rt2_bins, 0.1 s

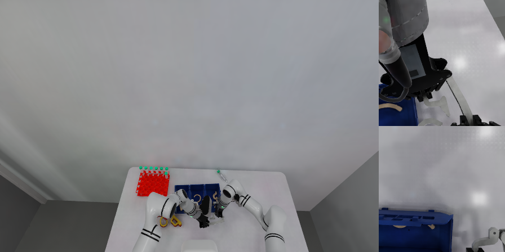R 370 -115 94, -1 14 -99, -100 -7 0, 7. L 313 -55 101, -9 -45 -89, -98 20 0, 12. Camera -58 28 1317, 68 1 -73, -1 -100 -2

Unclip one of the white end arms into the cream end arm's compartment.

0 128 128 128 128 128 128 255 126 128 128 128 129 127 255
